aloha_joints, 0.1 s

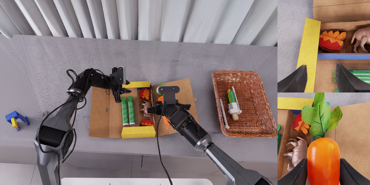R joints 38 87 -71 -23 46 41, 349 -111 132, 62 11 -78, 12 -99 -5, 37. L joints -14 120 -103 -45 60 87, 455 43 86, 23 -66 -71, -97 -15 -18, 36. Camera -3 -10 854, 49 0 -87, 1 -100 0
[-0.240, 2.102, -1.797, -0.789, 1.039, 1.517, 0.35, 0.655, 1.526, -1.237, -0.399, 0.808, 0.720, 0.37]

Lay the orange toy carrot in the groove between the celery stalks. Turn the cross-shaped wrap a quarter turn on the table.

[-0.185, 1.979, -1.668, -0.895, 1.013, 1.380, 0.25, 0.658, 1.548, -1.256, -0.473, 0.783, 0.733, 0.00]
